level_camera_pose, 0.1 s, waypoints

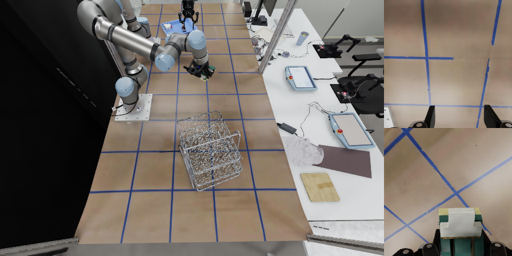R 77 728 784, 20 94 28, -81 0 59, 46. L -28 674 1197, 1 94 -34, 100 0 3, 60. Camera 1005, -1 87 49, 100 1 0
R519682446520594528419500559046 L493668549501594466600500503060

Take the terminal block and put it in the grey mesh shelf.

R516687415525594523434500575006 L493668549500594466600500502060
